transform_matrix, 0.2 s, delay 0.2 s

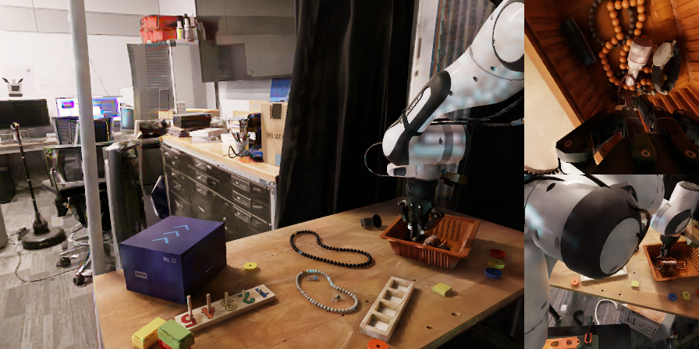R 472 -421 59, -1 0 -100, -96 27 0, 10. Camera 128 478 466, 70 -67 -25, -69 -72 -3
matrix: -0.273 -0.962 -0.005 0.472 -0.962 0.273 -0.004 -0.421 0.006 0.004 -1.000 0.059; gripper: 0.010

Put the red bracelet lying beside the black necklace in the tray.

matrix: -0.254 -0.967 0.002 0.479 -0.967 0.254 -0.003 -0.425 0.002 -0.002 -1.000 0.037; gripper: 0.000
